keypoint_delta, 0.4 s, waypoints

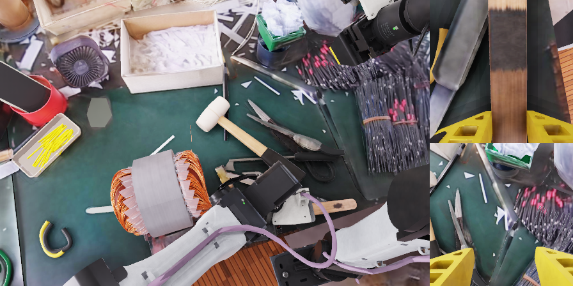R 243 465 347, -27 91 32, 78 1 62, 49. L 119 677 63, 41 91 5, 12 0 -99, 26. Camera 699, 0 95 32, 100 0 0

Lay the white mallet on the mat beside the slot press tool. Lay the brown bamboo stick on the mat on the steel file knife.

R500499500497500498504500504 L501504502503501482496501522
